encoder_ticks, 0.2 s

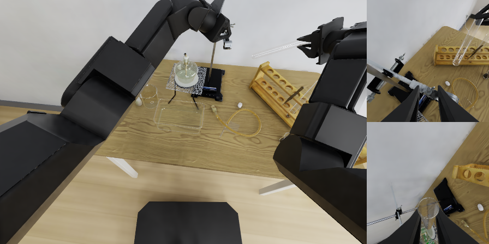R joints -36 7 -22 -86 -39 -40 73, 695 -342 316, 80 26 -54, -43 -36 -83, 19. L joints 56 1 -36 55 37 -30 -50, 726 -103 330, 40 -72 -57, -88 -48 -1, 26. Torso joints 20. Base. Camera 217 27 631, 51 0 -86, 1 -100 0
1634,2129,1800,1065,1600,1598,2884,19,2682,2058,1641,2672,2464,1703,1483,26,20,0,0,2048

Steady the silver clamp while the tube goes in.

1631,2129,1770,1089,1532,1599,2893,6,2682,2058,1641,2671,2464,1703,1484,26,20,0,0,2048
